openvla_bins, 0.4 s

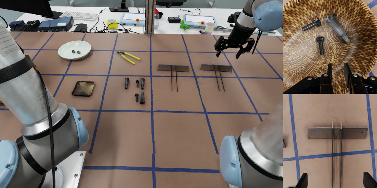R 413 -180 750, 0 56 83, 99 9 -6, 89. L -622 -128 779, -1 65 76, 58 -62 54, 24. Camera 591, 1 -65 -76

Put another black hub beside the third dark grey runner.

128 128 128 128 128 128 255 128 128 128 128 128 128 70
